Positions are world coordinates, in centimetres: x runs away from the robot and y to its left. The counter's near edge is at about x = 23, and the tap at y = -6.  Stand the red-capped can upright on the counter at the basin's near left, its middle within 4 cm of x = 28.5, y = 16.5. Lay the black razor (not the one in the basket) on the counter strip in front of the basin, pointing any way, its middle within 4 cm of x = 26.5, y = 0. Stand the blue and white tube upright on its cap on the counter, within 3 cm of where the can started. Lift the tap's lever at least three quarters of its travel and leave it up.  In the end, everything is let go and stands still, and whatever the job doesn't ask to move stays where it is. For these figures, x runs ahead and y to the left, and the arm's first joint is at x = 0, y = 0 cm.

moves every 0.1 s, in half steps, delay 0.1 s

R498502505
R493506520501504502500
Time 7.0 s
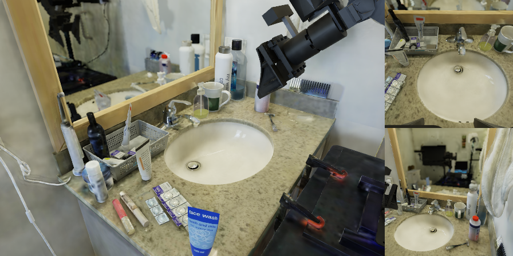C530 R545563398441566547562500578073

R485512543503508503500
R476522573505512507500
R470534599506518508500
R471544623508520510500
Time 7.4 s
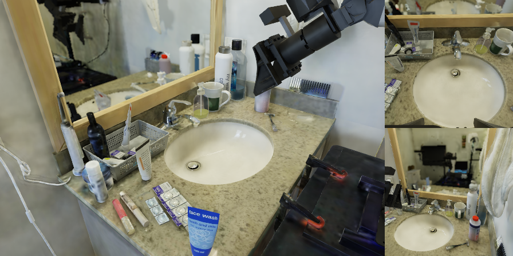C530 R543564405442564551566500575073

R474552639511524511500
R484560652514526514500
R496570662515526515500
R512576668517528515500
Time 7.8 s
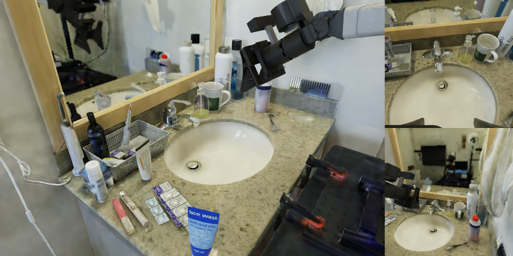C530 R541571426447558561575500566073

R528580670519530514500
R541582665521528515500
R556584654523528514500
R568584643522528512500
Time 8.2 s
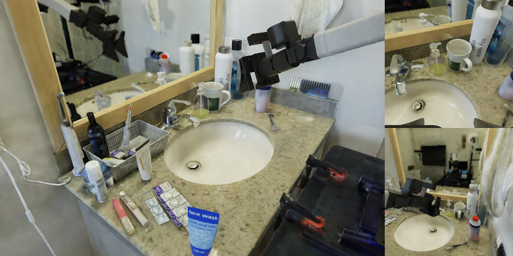C530 R547584453456550574586500551073

R578582628522526512500
R581578609522524510500
R581572590521522509500
R576566572518518507500
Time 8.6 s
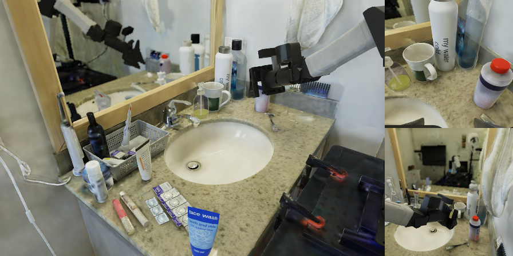C530 R561597474467541585593500536073

R564558554516514506500
R550548537512510504500
R530538520508506503500
R511528506
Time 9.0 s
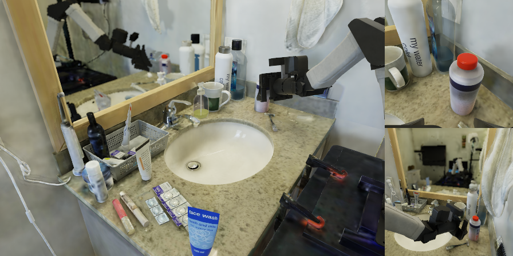C530 R572603483474533591596500527073

R503526497
R501530493
R500538489495498498500
R502540488493498499500
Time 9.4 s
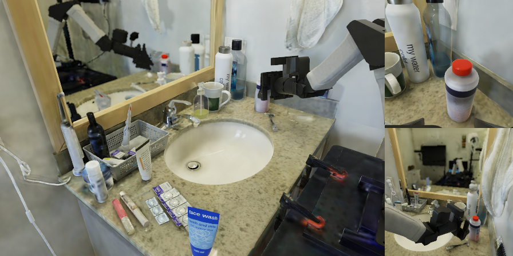C530 R573602485475529592596500526073

R501542487492498497500
R501540487490498498500
R501528491493498499500
R500512496
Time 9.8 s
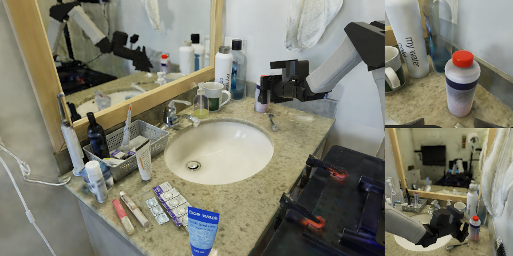C530 R573606484475531592596500527073

hold
hold
hold
R514496529500504500500
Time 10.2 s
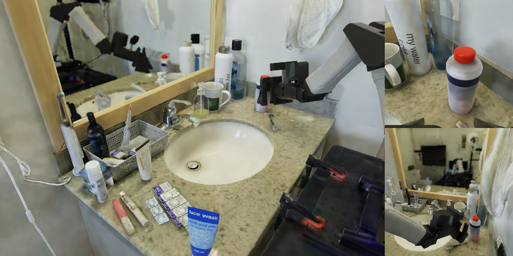C530 R573607484474532591596501527073

R528494556500508500500
R530492566500510500500
R517488571500508500500
R498490562
R488494559
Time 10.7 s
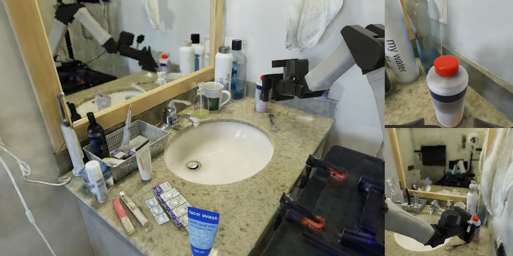C530 R577607493478531592597501523073

R488500548
R491504534
R492504527
R493500525
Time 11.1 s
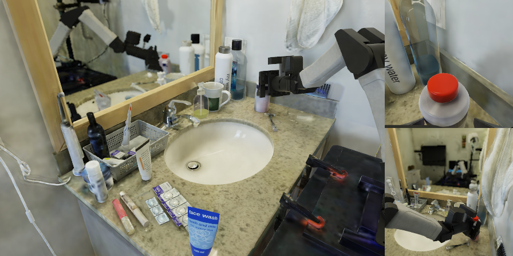C530 R576606501478531592597501523073

R491498525
R490496524
R490496524
R492496523
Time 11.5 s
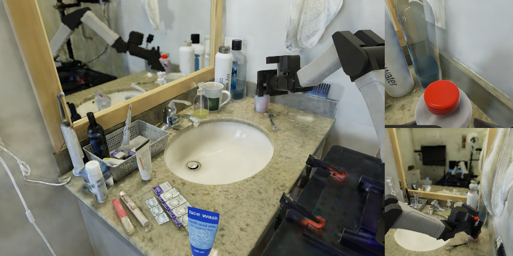C530 R575607504478532592597501523073

R493496520
R495496513
R495496509
R496496506
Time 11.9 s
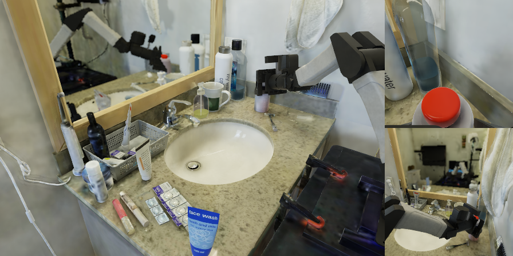C530 R575607506478532592597501523073

R496494506
R497494508
R496494506
R497496503
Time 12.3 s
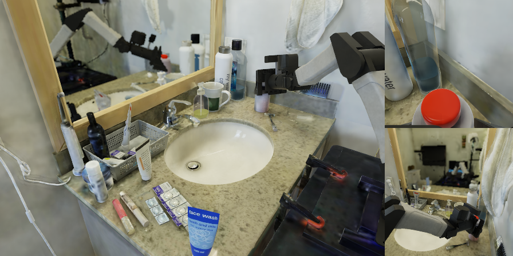C530 R575607506478532592597501523073

hold
R496502500
hold
hold
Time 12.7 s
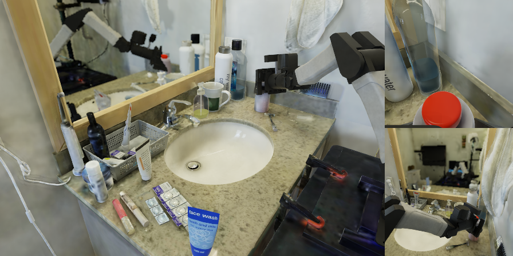C530 R574606507478532592597501523073

hold
hold
hold
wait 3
R503498501500500500460
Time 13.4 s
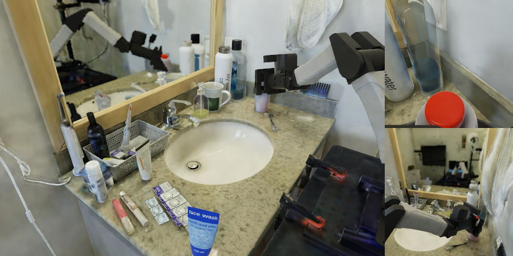C530 R574607507478532592597501523073

R503498501500500500460
R502500499500500500460
R502498499500500500460
R502500499500500500460
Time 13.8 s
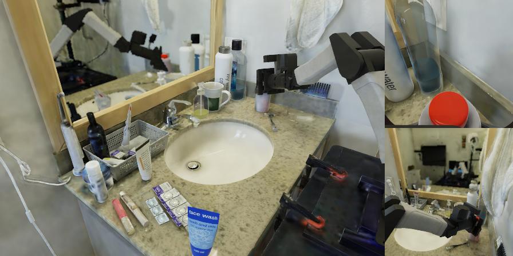C530 R574606507478532592597501523059

R502500499500500500460
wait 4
R498458501507500501490
R499418503517500504490
R490388480519498505490
R483356459524494505490
R483360466524496505490
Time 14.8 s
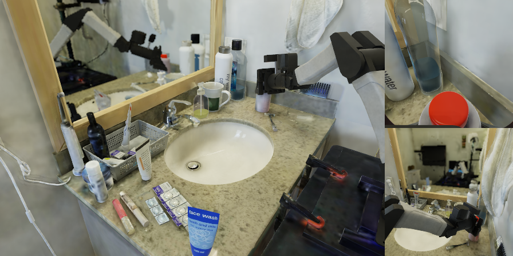C530 R574605505478533592597501523059

R470366459524492505490
R464394446520490507490
R462424425512488504490
R459434417512488504490
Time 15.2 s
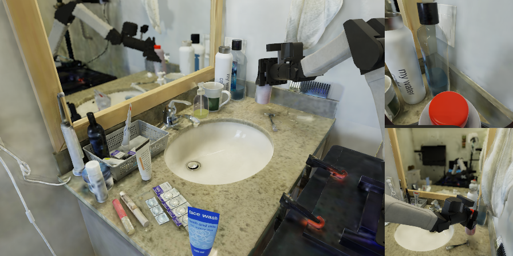C530 R571593497474528592596501526059

R458424420515486505490
R459414424518486506490
R463408427520488507490
R463410427523488508490
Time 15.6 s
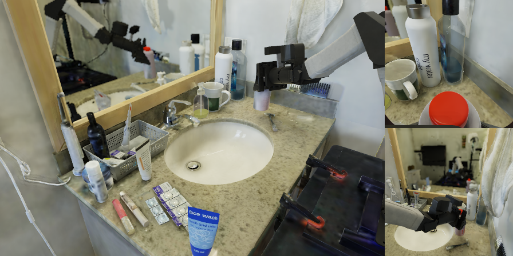C530 R565593483469532590595501532059

R462418425521488509490
R462430420518486507490
R464436420518484507490
R468440423516484508490
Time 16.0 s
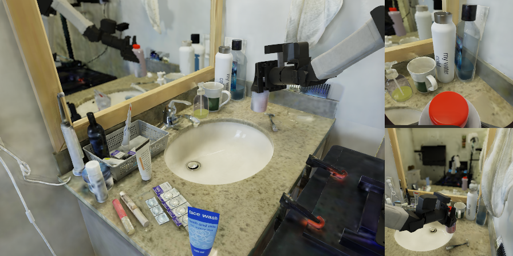C530 R560589470463530588592501539059

R467442421516480508490
R466444419517478510490
R463448418517474510490
R463454416517472510490
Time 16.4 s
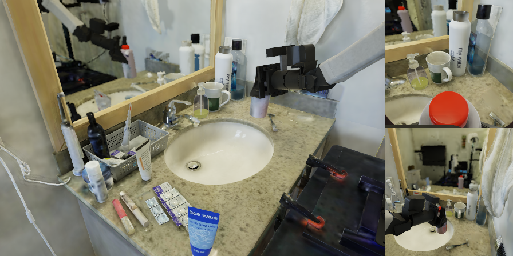C530 R556588457456530585589501546059

R460458415517470510490
R461460417516470508490
R460462415516470508490
R462462414517470510490
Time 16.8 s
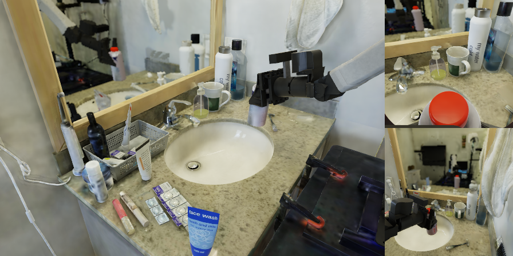C530 R551589443445529578582503557059

R464464413517470510490
R464468413517470510490
R464468413517470510490
R464468415517470510490
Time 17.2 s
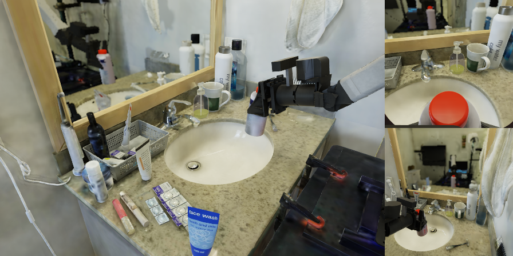C530 R547591429435528571574503567059

R464470415515470511490
R464470415515470511490
R466472414515472511490
R467476412515472509490
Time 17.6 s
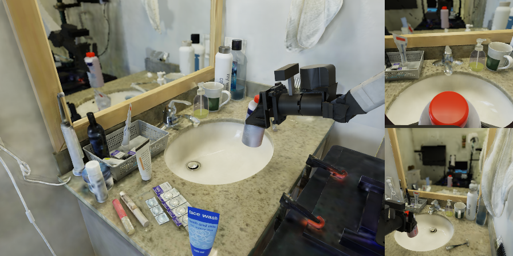C530 R542592416426527561564504576059

R467476412513472510490
R470478417514472512490
R472480418514474512490
R471482417512474512490
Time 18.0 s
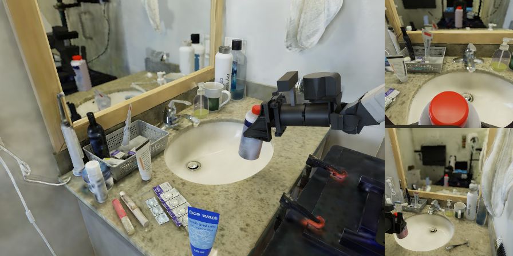C530 R537594401418526550553503585059

R471480415512474512490
R470476419512476512490
R473476420511478515490
R475478424511480515490
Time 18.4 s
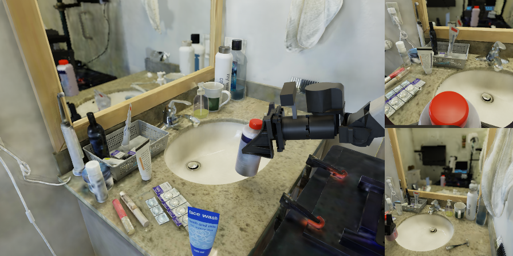C530 R532596386411526537539503592059

R475480424510480513490
R475480424508480514490
R474478427507480517490
R476486428506482515490
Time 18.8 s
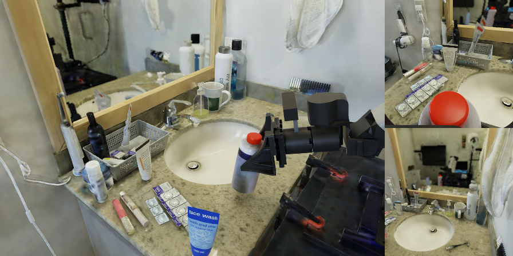C530 R528598372406525524525502597059

R478494433505484513490
R483494455503490512490
R490502476500498506490
R494504490502502504490
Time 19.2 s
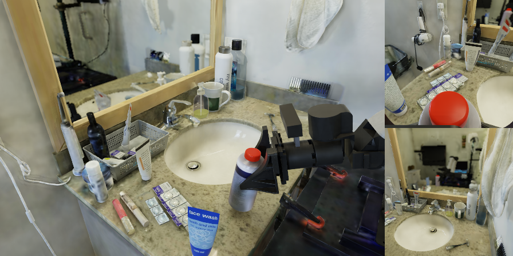C530 R525600361404525514515501599059

R494508492501504502490
R497508493500502500490
R497504499499502503490
R496494502
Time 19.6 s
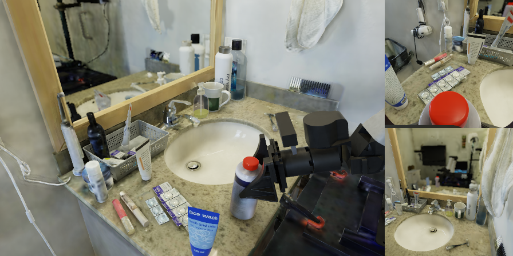C530 R526605360406530514515500599059

R496494502500502504490
R496494502
R498496501500502504490
R500502500499502503490
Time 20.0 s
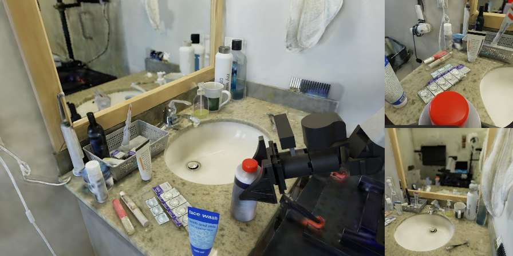C530 R525606360406531515516500599059

R504508498499502498490
R504508498
R506508498
R506508498
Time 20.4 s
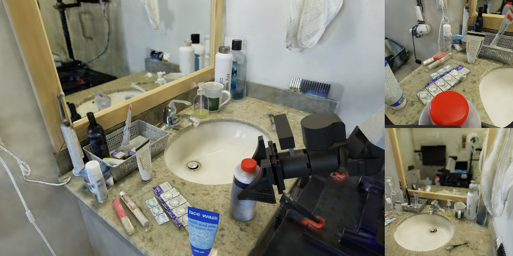C530 R525606360406531515516500599059

R506508498
R506508498
R506508498
R506508498
R506508498
R506508498
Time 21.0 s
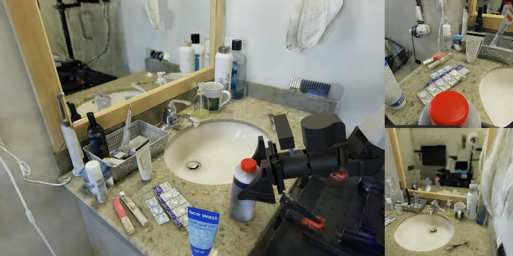C530 R525606360406530516516500599059

R506508498
R506508498
R506508498
R506506498
R506506498
R506506498
R506506498
R506506498
R506506498
R504506498
R504508498
R504506498
R504506498
R504506498
R504506498
R504506498
R504506498
R502506499499500498516
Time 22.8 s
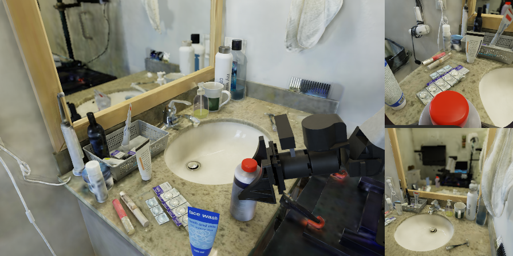C530 R525606360406530516517500599059

R503506501499500498516
R503506501499500498515
R494492502
R476466506504498514500
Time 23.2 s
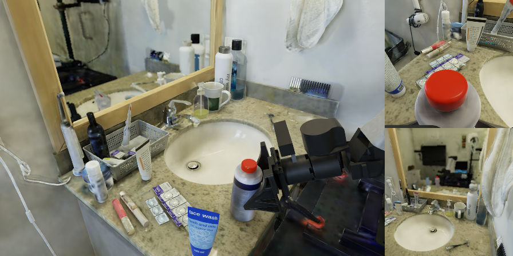C530 R529612359409539516517501598074

R470456506505498517500
R472458505505498517500
R472458505505498517500
R478464505504498516500
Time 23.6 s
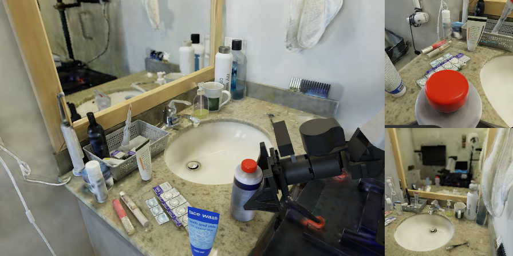C530 R528611359408537515517501599074

R506474500502500504500
R534484494501500493500
R557490491499500483500
R572508491497500473500
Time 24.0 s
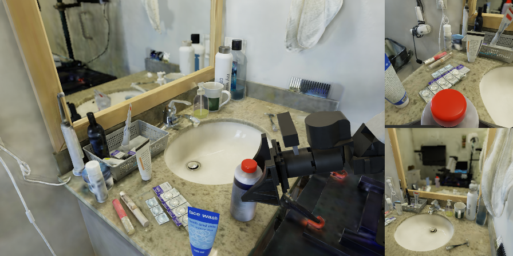C530 R527603359406530515516501599074

R585536490495500463500
R592550487494500455500
R596550486494500455500
R596546486494500455500
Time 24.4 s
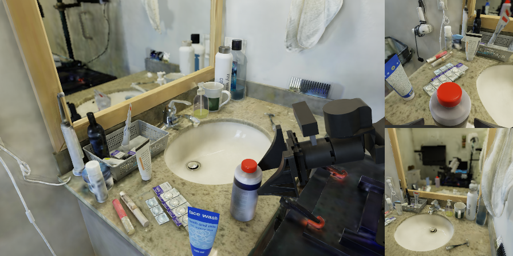C530 R536600357407535515516501599074

R580542479496502460500
R566542470496504465500
R531546455497514473500
R502544447497526484500
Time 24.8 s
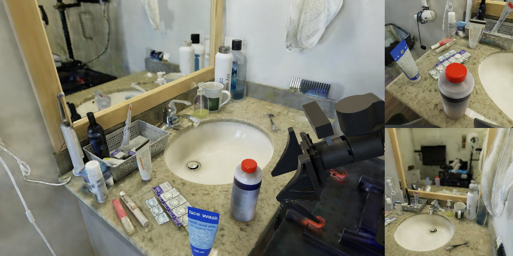C530 R544601353411545512513501599074

R486530460500532494500
R469518474502544504500
R454498478503550516500
R437484470504550524500
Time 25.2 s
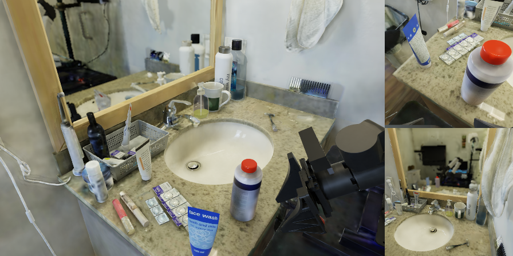C530 R543609341418554516518498598074

R429484465502538530500
R431486470501528532500
R436488472501520532500
R450486480500514526500
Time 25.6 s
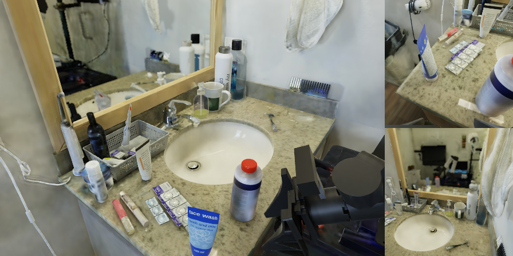C530 R533611333416547527529497596074

R455484480499510524500
R458484483500506522500
R465492484501504517500
R473496487504504514500
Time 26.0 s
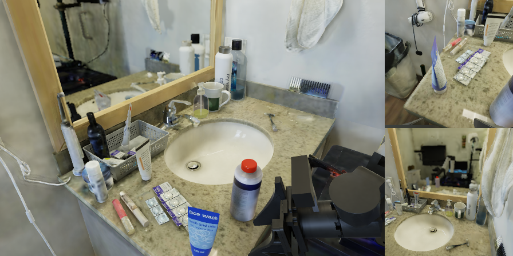C530 R526611329413539529531500595074

R479494491505504511500
R482494493506502508500
R485496495505502507500
R488500496507502506500
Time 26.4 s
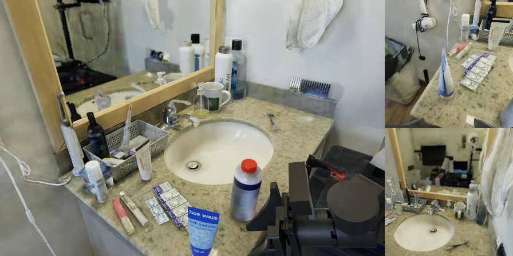C530 R522610326410535528531502595074

R490504496506502504500
R493504499505502502500
R496502502505504502500
R500500504504504500500
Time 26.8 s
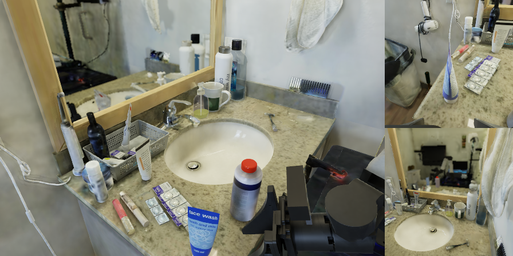C530 R520611325409532527530502595074

R503502507506504500500
R506506508506504498500
R506506508506504498500
R506506508506504498500
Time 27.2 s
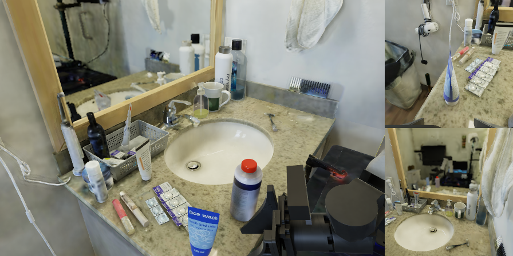C530 R520610324409531528530502595074

R505506507
R504504505
R503504503
R503504501
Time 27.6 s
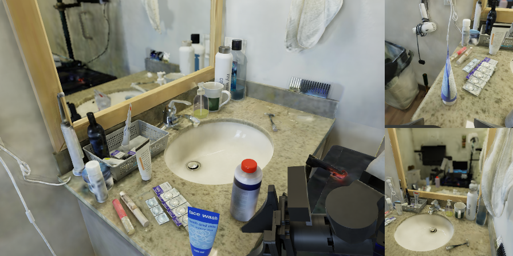C530 R520610325410531530532500595074

R503504501
R502504499
R502504499
R502504499
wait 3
R473506509
R444510517
R429508517
